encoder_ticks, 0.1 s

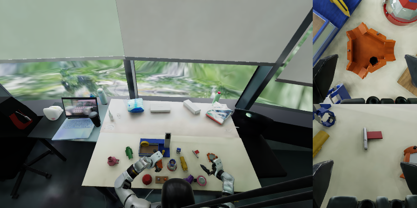R joints -13 -44 -15 17 24 21 55, 326 -257 48, 74 50 -45, 51 -85 -11, 82. L joints -51 48 -31 -15 -52 80 -15, 299 79 53, 31 -40 -86, -80 -60 0, 82. Camera -73 66 1016, 70 4 -71, 6 -100 0
1899,1543,1881,2243,2317,2290,2679,82,1464,2596,1699,1880,1462,2961,1879,82

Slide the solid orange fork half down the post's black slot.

1899,1543,1881,2243,2317,2290,2679,82,1475,2565,1669,1915,1492,2928,1891,82
